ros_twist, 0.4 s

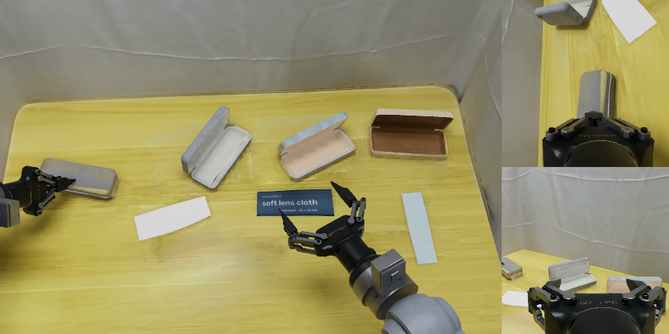R 426 -223 178, 95 15 -27, 16 -99 1, 102. L 672 170 46, 39 -60 -70, -70 31 -65, 0. Camera 90 0 1012, 44 -16 -88, -35 -94 0

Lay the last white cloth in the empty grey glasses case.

right_twist: {linear: {x: 0.000, y: 0.000, z: 0.000}, angular: {x: 0.00, y: 0.00, z: 0.00}}
right_gripper: {position: 0.102}
left_twist: {linear: {x: -0.024, y: 0.029, z: 0.181}, angular: {x: 0.01, y: 0.01, z: 0.00}}
left_gripper: {position: 0.057}
